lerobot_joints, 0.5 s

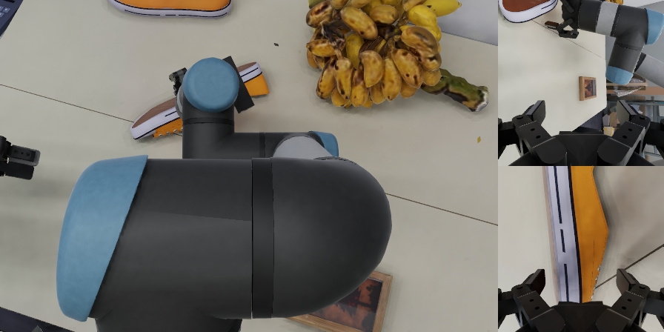R joints -163 -54 110 -168 -78 63, 570 122 43, 29 31 -91, -63 -65 -42, 85. L joints -163 -94 144 -135 -153 13, 327 261 221, 23 -87 -44, -3 -46 89, 85. Camera 100 -140 941, 40 13 -91, 30 -95 0
{"right_j1.pos": -162.6, "right_j2.pos": -53.7, "right_j3.pos": 109.6, "right_j4.pos": -167.9, "right_j5.pos": -78.1, "right_j6.pos": 63.4, "right_grip.pos": 100, "left_j1.pos": -162.6, "left_j2.pos": -94.4, "left_j3.pos": 143.7, "left_j4.pos": -135.1, "left_j5.pos": -153.4, "left_j6.pos": 13.0, "left_grip.pos": 100}

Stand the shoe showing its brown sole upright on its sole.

{"right_j1.pos": -162.4, "right_j2.pos": -52.6, "right_j3.pos": 109.0, "right_j4.pos": -168.6, "right_j5.pos": -78.2, "right_j6.pos": 63.5, "right_grip.pos": 100, "left_j1.pos": -162.6, "left_j2.pos": -94.4, "left_j3.pos": 143.7, "left_j4.pos": -135.1, "left_j5.pos": -153.4, "left_j6.pos": 13.0, "left_grip.pos": 100}
